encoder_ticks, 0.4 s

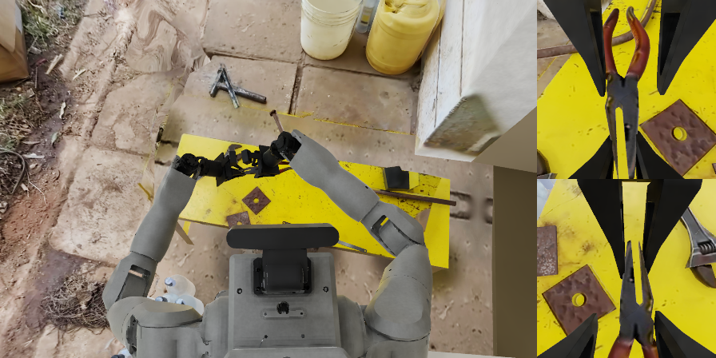R joints -38 -25 55 87 8 -33 69, 549 68 116, -8 54 -83, 99 15 0, 44. L joints 13 33 -24 -90 4 14 67, 548 119 102, 10 -82 -56, -99 -13 1, 16. Camera -1 21 1383, 38 0 -93, -1 -100 -1
1617,1765,2670,3036,2141,1678,2836,44,2198,2427,1773,1026,2098,2212,2809,16

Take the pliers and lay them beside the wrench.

1614,1743,2662,3054,2138,1671,2849,58,2171,2446,1827,1048,2123,2188,2791,0
